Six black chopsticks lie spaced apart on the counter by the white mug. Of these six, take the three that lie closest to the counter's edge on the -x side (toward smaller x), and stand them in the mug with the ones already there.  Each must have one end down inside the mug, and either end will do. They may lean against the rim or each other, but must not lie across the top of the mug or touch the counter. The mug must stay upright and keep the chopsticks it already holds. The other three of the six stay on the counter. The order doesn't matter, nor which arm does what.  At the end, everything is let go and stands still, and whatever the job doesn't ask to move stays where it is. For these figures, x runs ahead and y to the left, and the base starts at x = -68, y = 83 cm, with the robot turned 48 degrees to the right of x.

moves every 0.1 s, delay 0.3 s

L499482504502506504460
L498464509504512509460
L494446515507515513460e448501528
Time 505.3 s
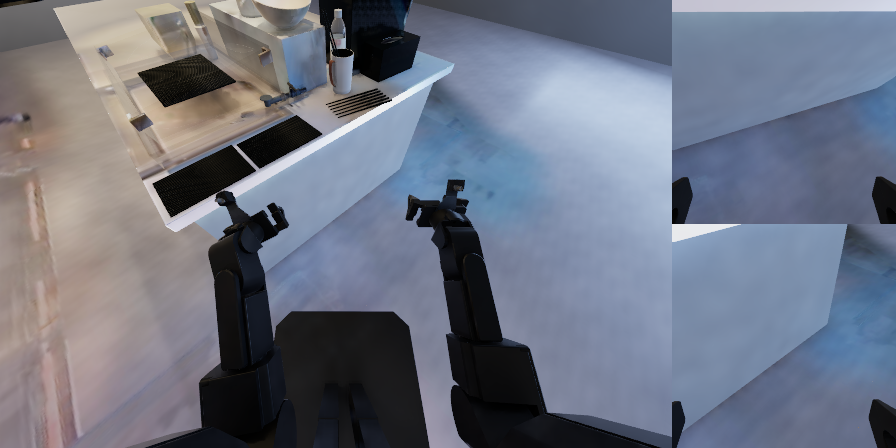C560 R567610336500535594600501499100e577609216 L453611319500561579588463528099e460610209

L494440517509515513460e446499534
L496443514509515513474
L497447512507514512490
L498446513507515512500
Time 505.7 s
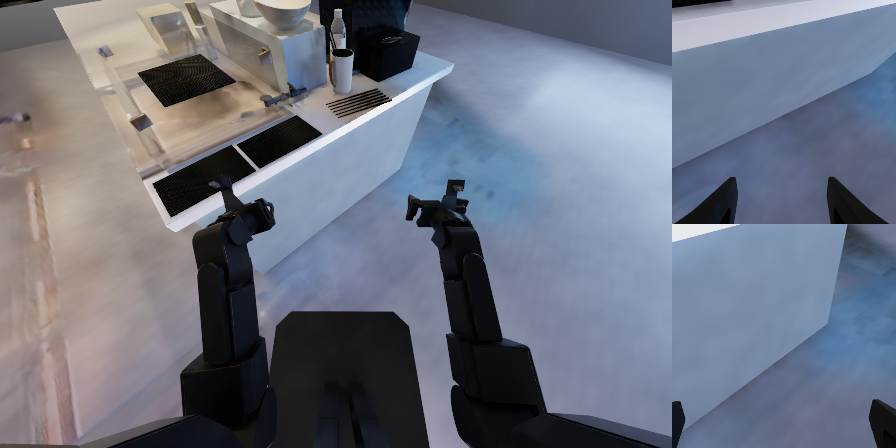C560 R567610336500535594600501499100e577609216 L453601321507560580595471513041e450610215

L495444514508515513500
L494446512508514513500
L495447512508514513500e445470541
L496466507505508508500e460478525
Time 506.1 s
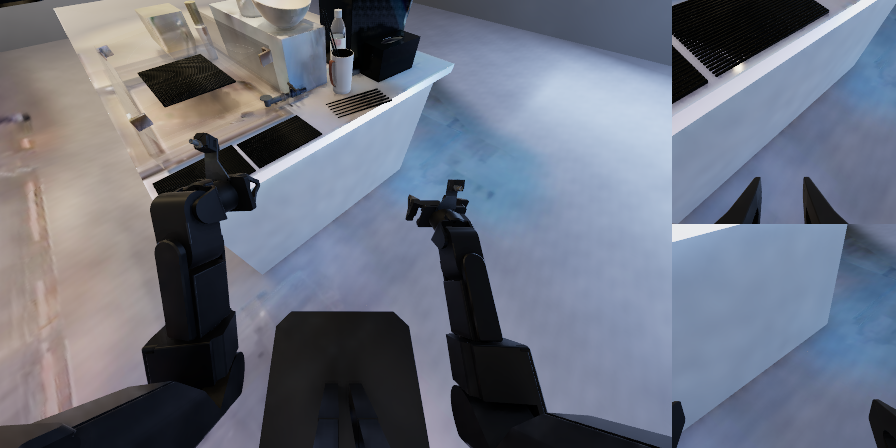C560 R567610336500535594600501499100e577609216 L452582326517555581598485490022e432607228

L495486503503502506500
L502501498
L502502498
hold
